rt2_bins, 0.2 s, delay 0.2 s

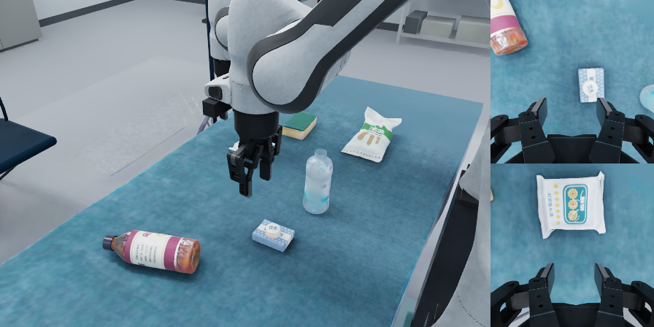R 665 -136 109, 0 0 -100, 16 99 0, 45. L 410 194 171, 0 0 -100, -11 -99 0, 55. Camera 123 743 621, 41 -72 -55, -87 -49 0

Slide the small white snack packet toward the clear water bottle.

0 130 128 120 129 127 130 120 128 128 128 128 128 128 91
